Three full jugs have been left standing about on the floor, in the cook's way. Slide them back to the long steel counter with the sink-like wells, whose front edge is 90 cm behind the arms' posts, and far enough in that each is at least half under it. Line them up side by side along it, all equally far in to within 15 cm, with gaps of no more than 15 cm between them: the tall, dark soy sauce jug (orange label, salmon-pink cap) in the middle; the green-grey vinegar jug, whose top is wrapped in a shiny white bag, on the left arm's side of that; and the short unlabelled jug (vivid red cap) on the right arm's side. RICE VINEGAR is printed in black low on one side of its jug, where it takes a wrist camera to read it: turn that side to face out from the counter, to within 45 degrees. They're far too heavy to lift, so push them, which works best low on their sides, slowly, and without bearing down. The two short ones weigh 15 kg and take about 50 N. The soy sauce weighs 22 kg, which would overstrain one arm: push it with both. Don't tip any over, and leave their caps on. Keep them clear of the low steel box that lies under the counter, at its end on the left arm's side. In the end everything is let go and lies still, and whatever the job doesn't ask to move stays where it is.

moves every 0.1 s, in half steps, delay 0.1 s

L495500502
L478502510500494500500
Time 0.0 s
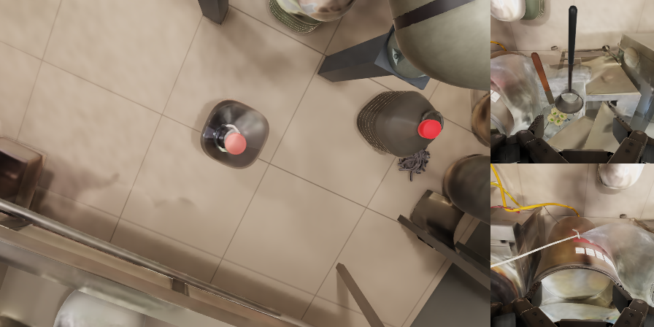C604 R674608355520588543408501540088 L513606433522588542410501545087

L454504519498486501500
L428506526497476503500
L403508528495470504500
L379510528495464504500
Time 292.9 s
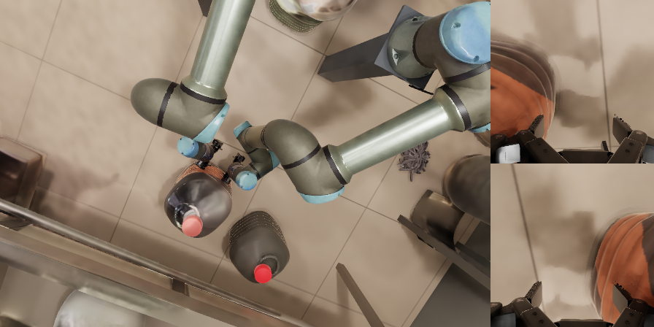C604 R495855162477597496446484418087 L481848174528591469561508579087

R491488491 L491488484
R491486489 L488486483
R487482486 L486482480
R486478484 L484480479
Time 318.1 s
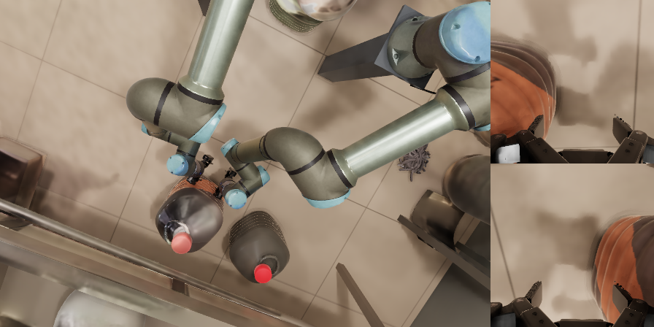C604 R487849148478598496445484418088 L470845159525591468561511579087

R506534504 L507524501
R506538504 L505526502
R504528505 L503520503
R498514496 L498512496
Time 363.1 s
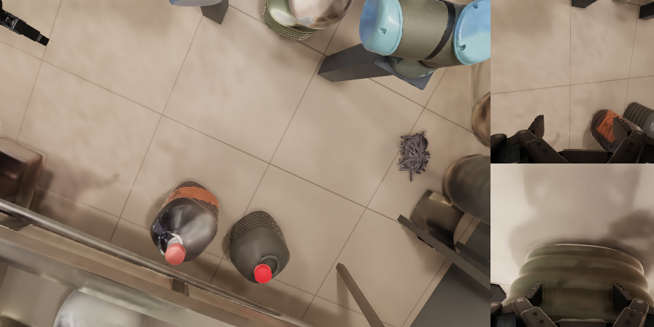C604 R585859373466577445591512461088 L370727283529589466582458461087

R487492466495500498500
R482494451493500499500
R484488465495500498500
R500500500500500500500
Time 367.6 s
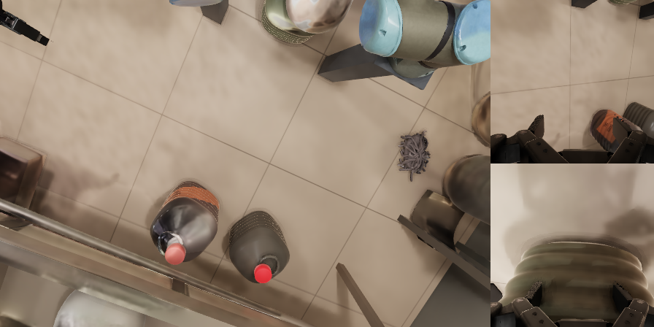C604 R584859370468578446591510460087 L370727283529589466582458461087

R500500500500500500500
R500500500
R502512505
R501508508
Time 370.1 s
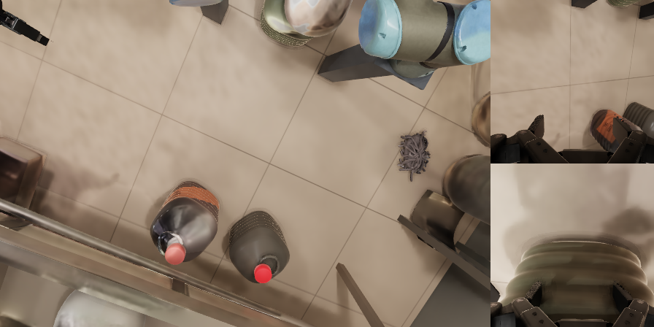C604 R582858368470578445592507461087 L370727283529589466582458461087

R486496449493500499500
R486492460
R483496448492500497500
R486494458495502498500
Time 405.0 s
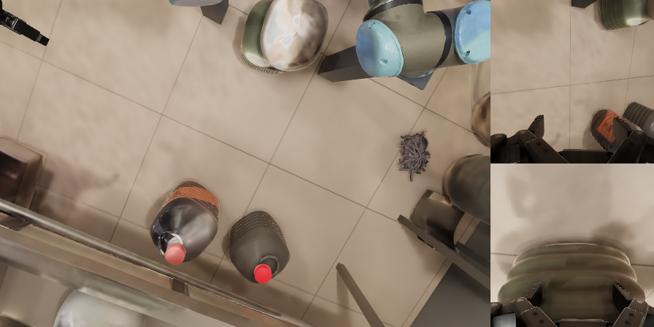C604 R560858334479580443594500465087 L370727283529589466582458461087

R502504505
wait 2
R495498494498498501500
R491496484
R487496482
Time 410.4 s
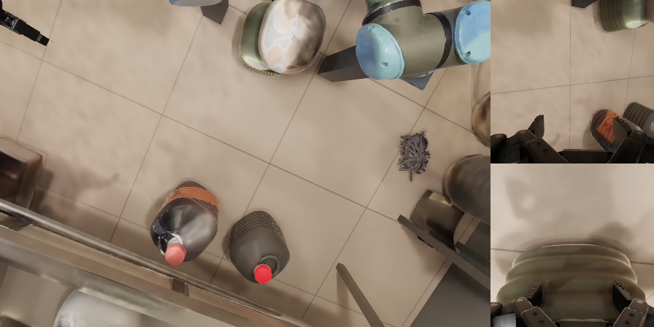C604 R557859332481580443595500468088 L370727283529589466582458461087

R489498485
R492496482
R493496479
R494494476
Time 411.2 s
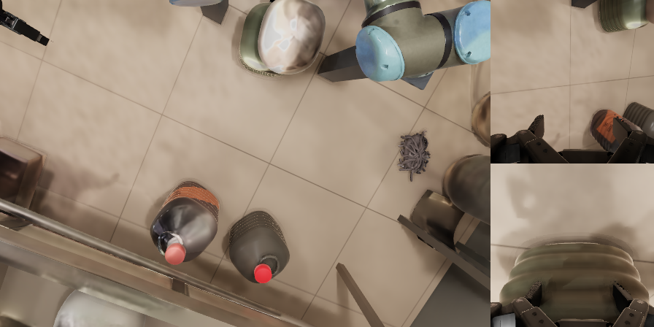C604 R555858331481580443595500469088 L370727283529589466582458461087

R495494469
R493494470
R492494468
R491494460
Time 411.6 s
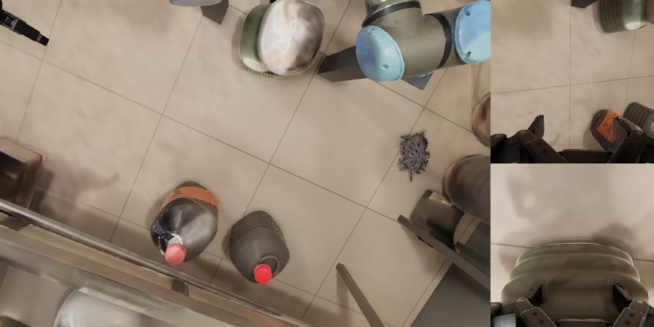C604 R555858330481580443595500469088 L370727283529589466582458461087

R488492464
R489494457494498501500
R487492462
R488492453494498501500
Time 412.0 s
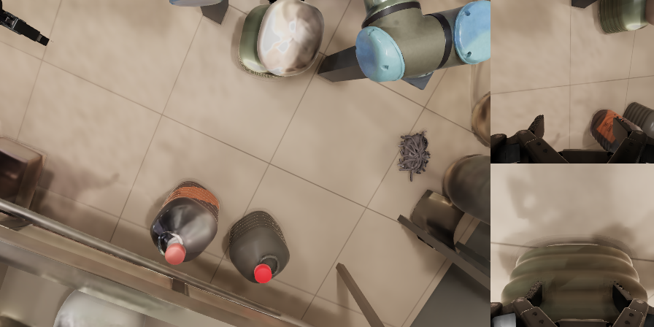C604 R555858329481580443595500469087 L370727283529589466582458461087

R486492458494498501500
R500500500500500500500
R500500500
R509506505
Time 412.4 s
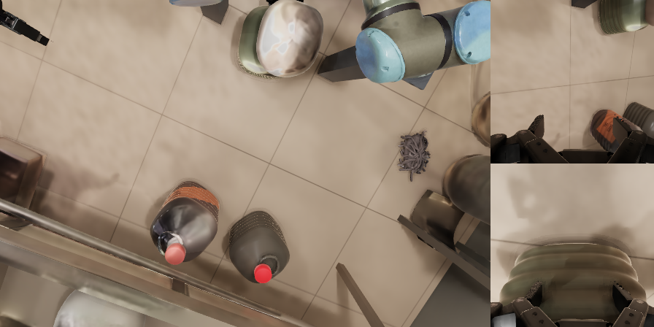C604 R554858329482580443595500470087 L370727283529589466582458461087

R504504505
R502504505
R496498491496498500500
R492498482493498499500
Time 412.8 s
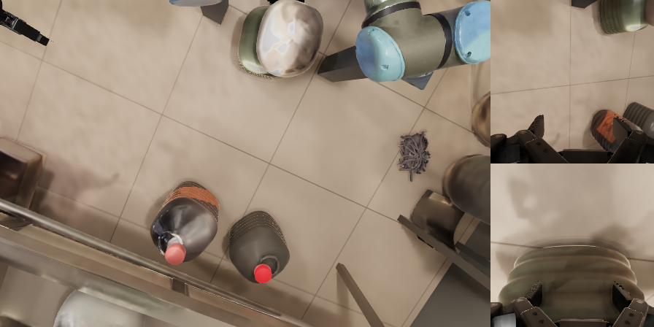C604 R555858329481580443595501469087 L370727283529589466582458461087

R489496481
R491498489
R493496485
R494496483
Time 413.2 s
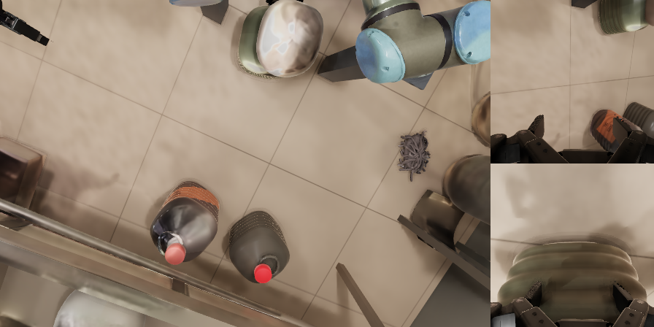C604 R554858328482579442595500470088 L370727283529589466582458461087

R491496480
R494496476
R493496470
R489494470
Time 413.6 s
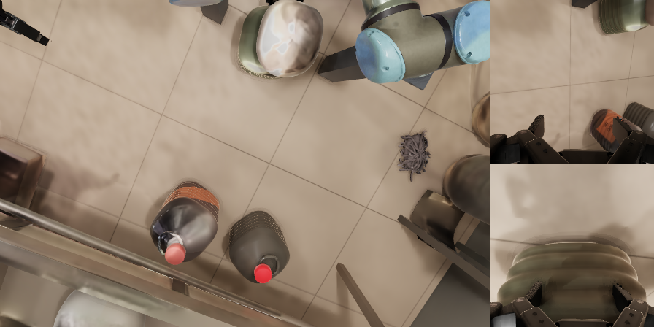C604 R554858328482580442595500470087 L370727283529589466582458461087

R490494463
R484494465
R488494459
R483492462
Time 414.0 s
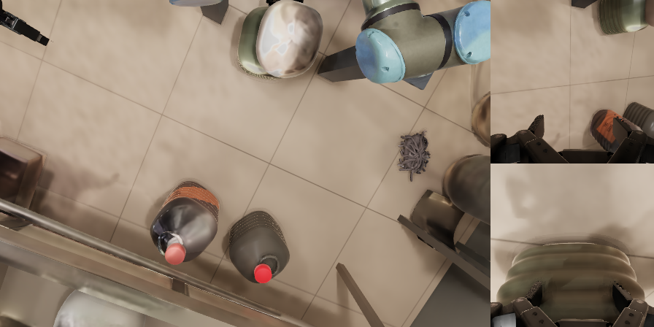C604 R553858328482580442595500470087 L370727283529589466582458461087

R487494457494498501500
R481492458
R500500500500500500500
R500500500
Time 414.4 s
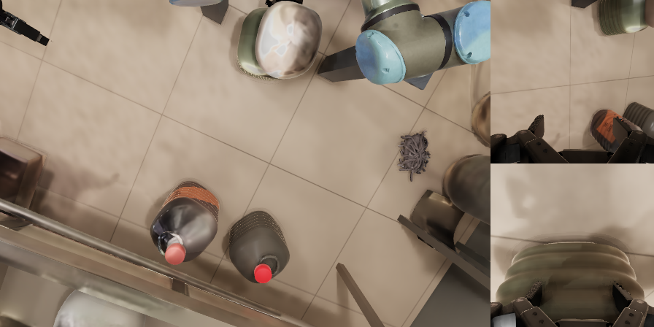C604 R553858327483580443596500471087 L370727283529589466582458461087

R507504501
R503502503
R502504505
R494498492496498500500
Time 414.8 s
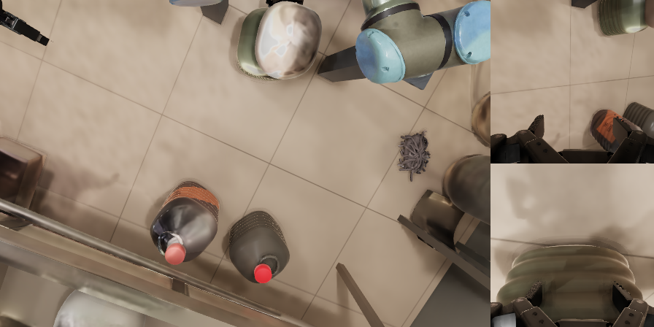C604 R554858327482580443595500470087 L370727283529589466582458461087

R490496483495498502500
R487496482
R491498489
R493498484
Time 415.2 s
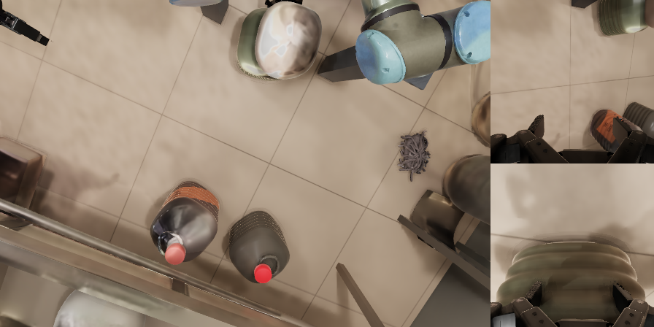C604 R552858326482579442596500471088 L370727283529589466582458461087

R494496481
R494496476
R491496475
R493496470
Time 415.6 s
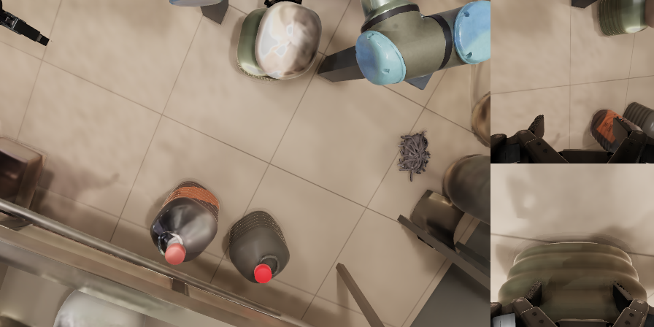C604 R552858326482579442596500471087 L370727283529589466582458461087

R489494470
R500500500500500500500
R500500500
R507502501
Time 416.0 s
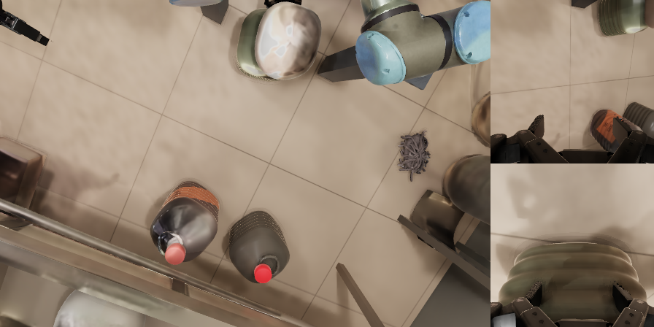C604 R552858326483580443596500471087 L370727283529589466582458461087

hold
hold
R495498494497500499500
R491496484496500500500
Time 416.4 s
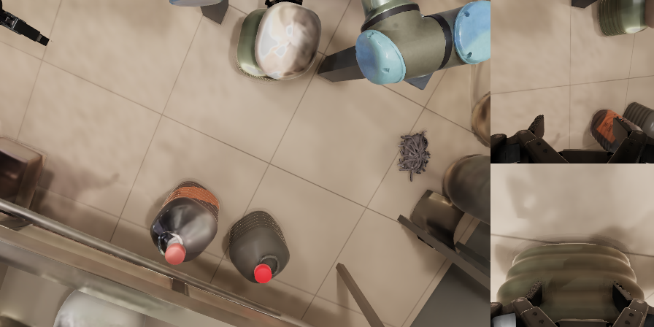C604 R553858326482580442596500471087 L370727283529589466582458461087

R488496483
R490496483
R491496480
R492494477
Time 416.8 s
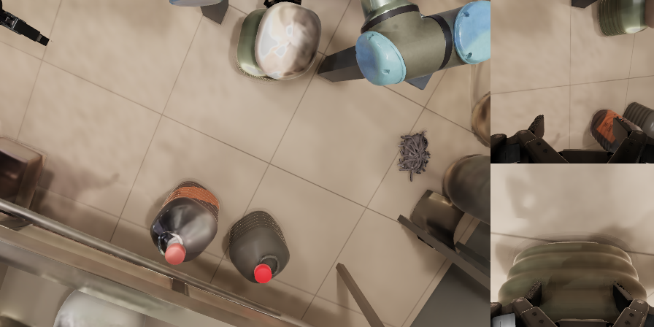C604 R551858326483580442596500471088 L370727283529589466582458461087

R494494472
R489494472
R491494465
R486492465
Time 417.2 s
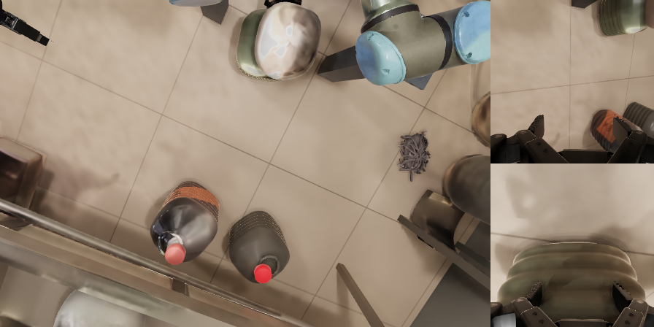C604 R551858326482580443596500471087 L370727283529589466582458461087

R489494461
R483492462
R500500500500500500500
R500500500
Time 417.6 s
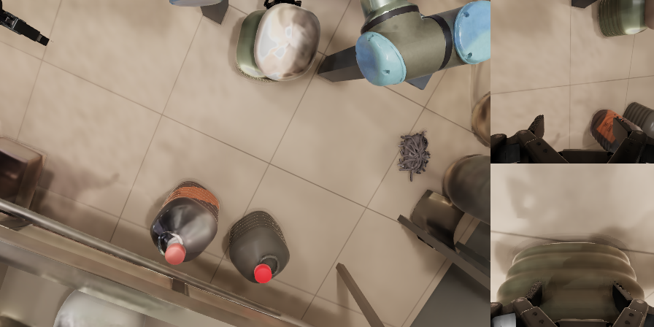C604 R551858325483580443596500471087 L370727283529589466582458461087

R508502503
hold
hold
R496498491496498500500
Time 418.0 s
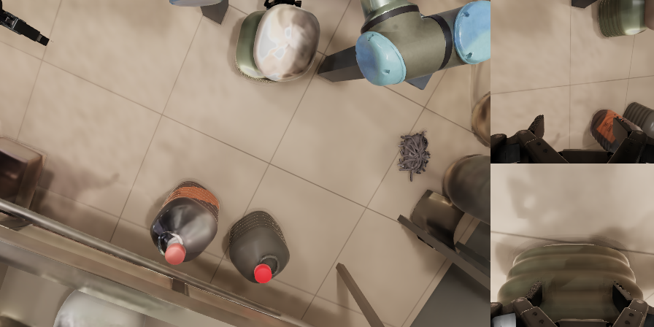C604 R552858325482580443596500471087 L370727283529589466582458461087

R490496483494496501500
R488496483
R491496484
R494496481
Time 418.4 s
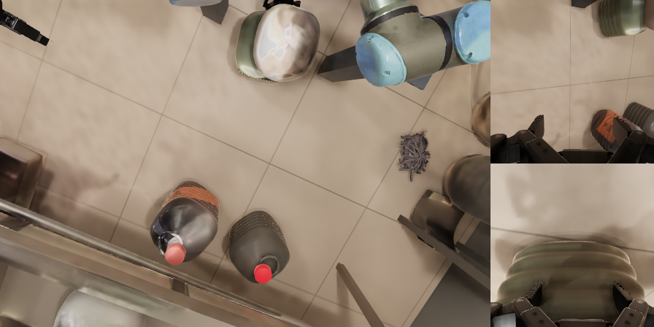C604 R551858324483579441596500472088 L370727283529589466582458461087

R488496479
R492496473
R488494473
R492496468
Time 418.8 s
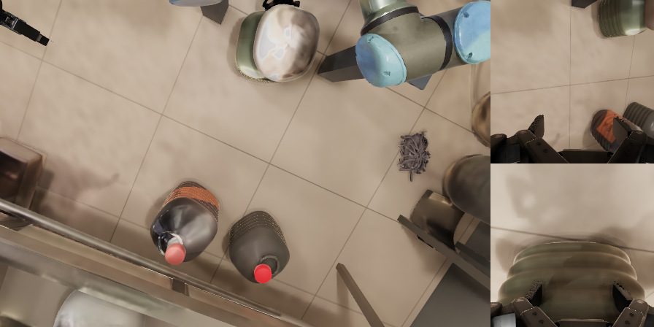C604 R551858324483579441596500473087 L370727283529589466582458461087

R487494466
R500500500500500500500
R500500500
R507506506
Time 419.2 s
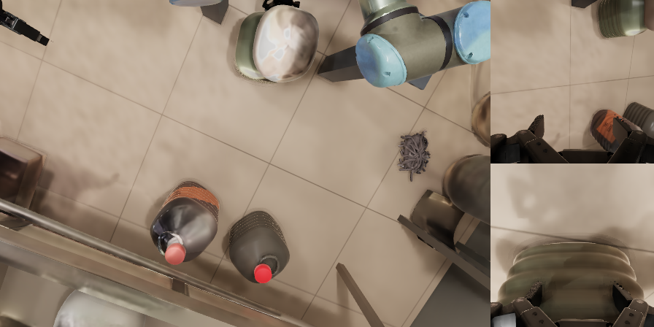C604 R550857324484580442596500473087 L370727283529589466582458461087

R502504505
R501504506
R494498492497498499500
R490496483
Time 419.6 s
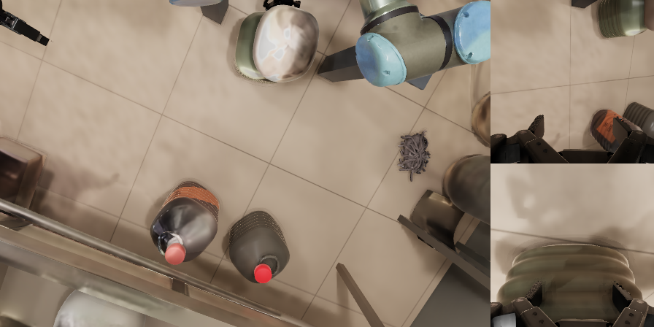C604 R551858324483579442596500473087 L370727283529589466582458461087

R490496483
R492496488
R490496483
R494496481
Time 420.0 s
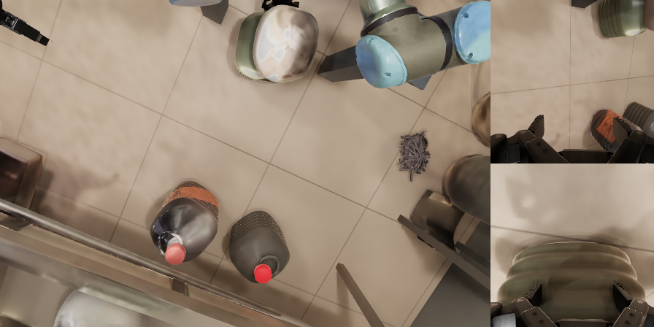C604 R549858323484580442596500473088 L370727283529589466582458461087

R492496477
R495496474
R491494471
R496494467
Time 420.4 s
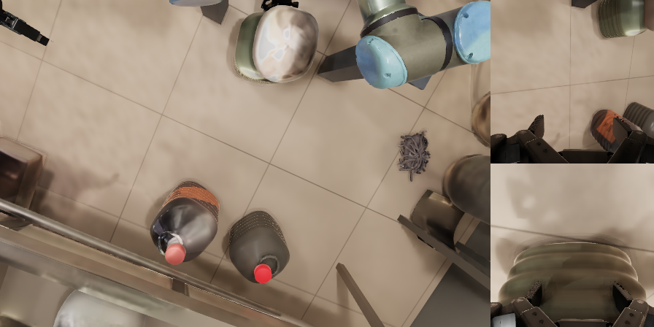C604 R549858323484580442596500474087 L370727283529589466582458461087

R490492467
R493494461494498501500
R490492463495498502500
R494494457494498501500
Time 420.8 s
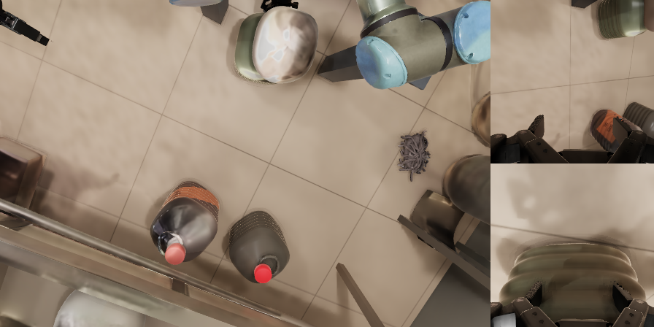C604 R549858322485581443597500474087 L370727283529589466582458461087

R489492461494498501500
R489492452492498501500
R487490456494498501500
R500500500500500500500
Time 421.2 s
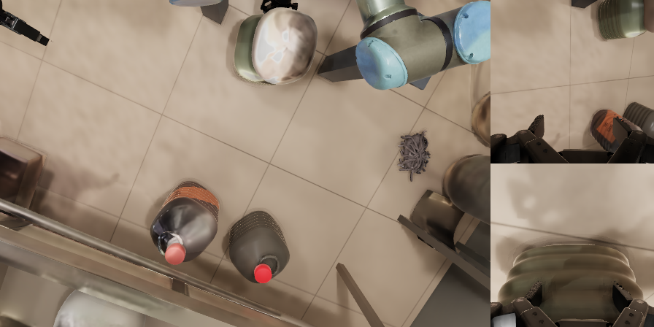C604 R549858321485581443597500475087 L370727283529589466582458461087

R500500500
R512508512
R507504510
R502504505
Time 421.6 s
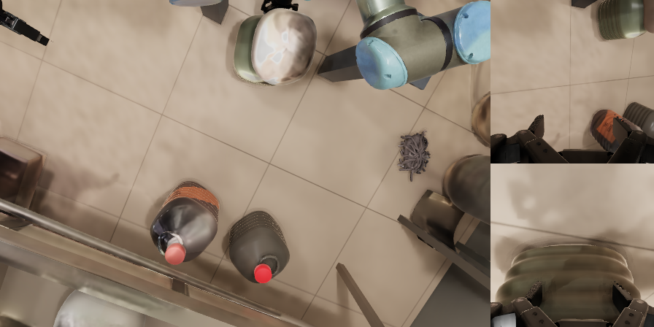C604 R549858322485581443597500474087 L370727283529589466582458461087

R496498491496498500500
R492496482492498501500
R490496483494498501500
R493498490
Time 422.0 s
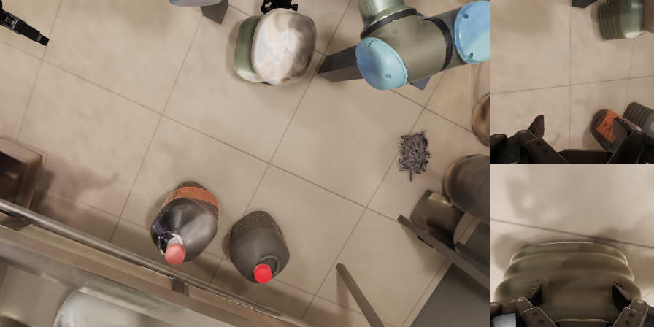C604 R548858320485579440597500475087 L370727283529589466582458461087

R493498490
R494498487
R494496483
R497496479
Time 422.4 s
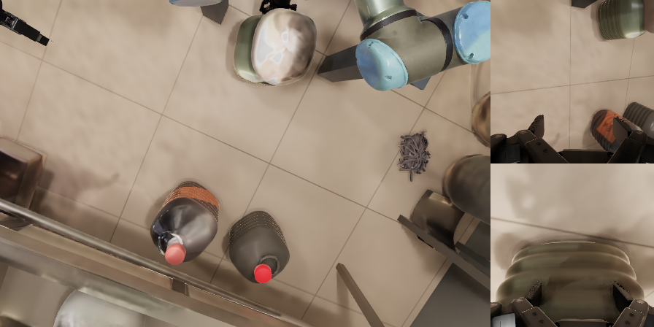C604 R547858320485580441597500476088 L370727283529589466582458461087

R496494477
R497494475
R497494473
R497494473
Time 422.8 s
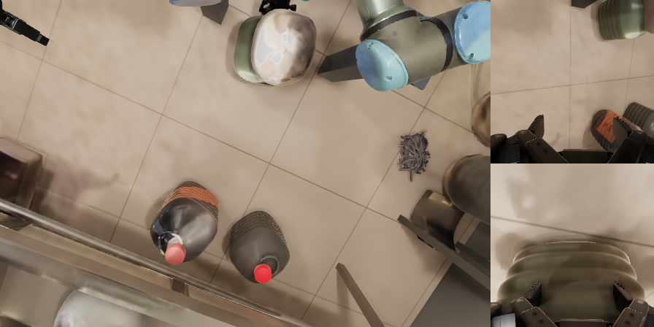C604 R547857320485580442597500475088 L370727283529589466582458461087

R496494471
R496494467
R494492468496498500500
R494492459494498501500
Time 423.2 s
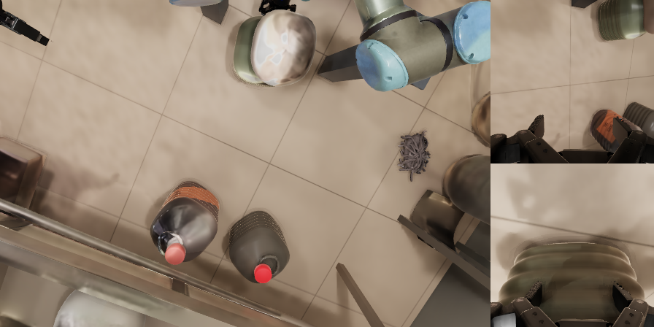C604 R547857320485580442597500476087 L370727283529589466582458461087

R490492463494498501500
R494494457494498501500
R492492462494498501500
R493492455494498501500
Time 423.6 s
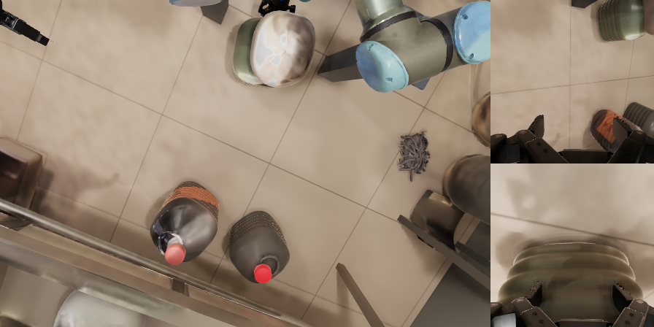C604 R546857318487580442597500477087 L370727283529589466582458461087

R490492458494498501500
R500500500500500500500
R500500500
R511506504
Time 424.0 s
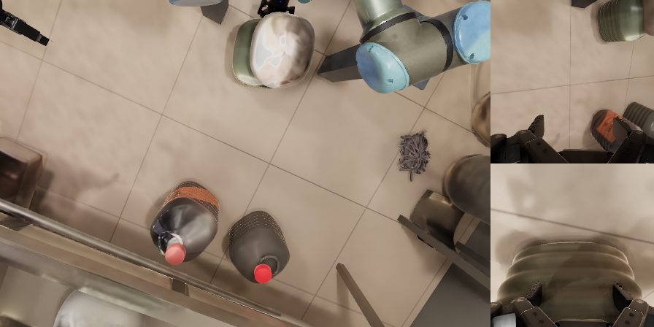C604 R546857318487580442597500478087 L370727283529589466582458461087

R504502500
R504502505
R497498493496498500500
R493496484494498501500
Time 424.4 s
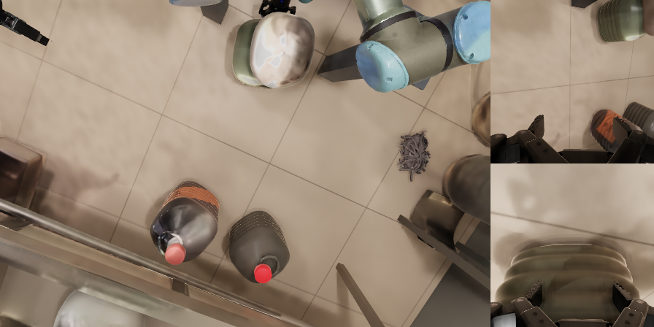C604 R547858318486580441597500477087 L370727283529589466582458461087

R490496483
R492498488
R492496486
R494496481
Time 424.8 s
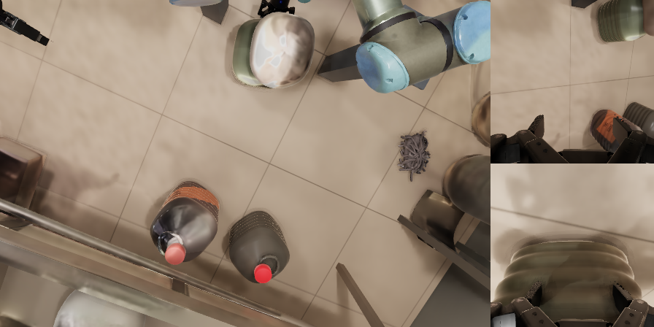C604 R546857317487579440598500478088 L370727283529589466582458461087

R491496480
R494496472
R490494474
R500500500500500500500
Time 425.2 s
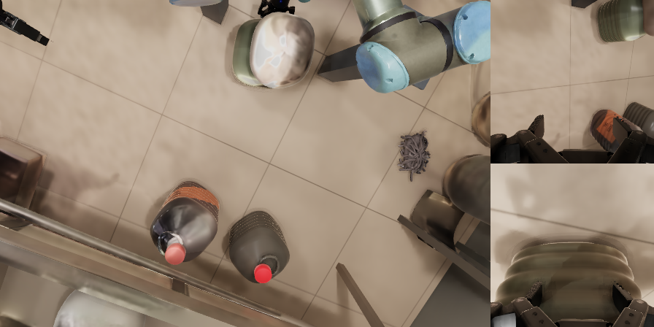C604 R546857317487579441598500478087 L370727283529589466582458461087

R500500500
R509506509
R503504507
R501504508
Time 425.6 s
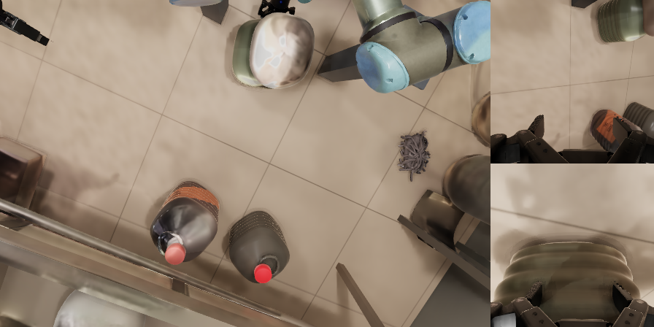C604 R546858318487580441598500478087 L370727283529589466582458461087

R497498493
R493496484496500500500
R491496480
R492498488
